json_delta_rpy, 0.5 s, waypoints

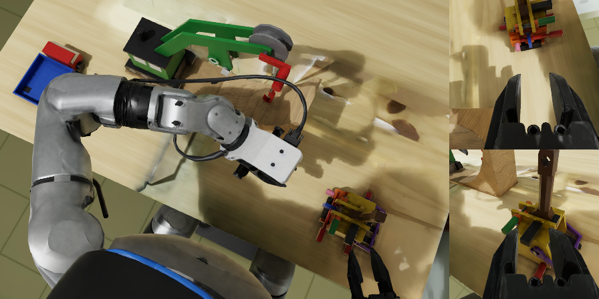R 161 -234 103, 84 50 -22, 50 -86 -7, 30. L 224 -61 140, -4 -79 -61, -99 13 -9, 28. Camera 107 -5 712, 19 9 -98, 43 -90 0

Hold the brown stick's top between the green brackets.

{"right": {"position": {"x": 28.5, "y": -17.5, "z": -1.6}, "rotation": {"roll": 3.3, "pitch": -12.4, "yaw": 13.9}, "grip": 0.38}, "left": {"position": {"x": -0.1, "y": 119.8, "z": 29.0}, "rotation": {"roll": 16.7, "pitch": -7.3, "yaw": -10.4}, "grip": 0.34}}
